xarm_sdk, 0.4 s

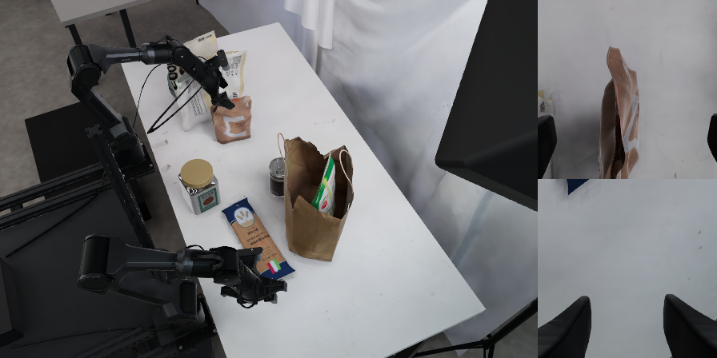R 185 -361 135, 35 -13 -93, 82 -44 37, 45. L 338 276 212, 55 -14 -82, -17 -98 6, 99. Camera 23 -745 1217, 24 53 -81, 91 -41 0
right.set_servo_cartesian([185.0, -360.6, 135.0, 158.4, -3.0, 62.7])
right.set_gripper_position(381)
left.set_servo_cartesian([338.3, 276.0, 212.1, 176.1, -34.4, -7.3])
left.set_gripper_position(839)

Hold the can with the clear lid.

right.set_servo_cartesian([185.0, -360.4, 135.1, 158.4, -3.0, 62.7])
left.set_servo_cartesian([344.5, 240.7, 224.4, 178.7, -55.1, -8.6])
left.set_gripper_position(849)
